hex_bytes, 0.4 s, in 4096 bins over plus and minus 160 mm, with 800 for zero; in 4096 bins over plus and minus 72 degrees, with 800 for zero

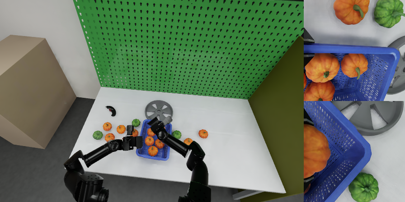R 110 1149 644, 20 91 36, 59 18 -79, 76. L -72 1177 557, 43 79 43, 90 -41 -16, 16. Camera 1280, 2 76 64, 100 -3 0

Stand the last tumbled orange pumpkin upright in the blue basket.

78A807B377FB7FF7FEA86800800800800800800FFF
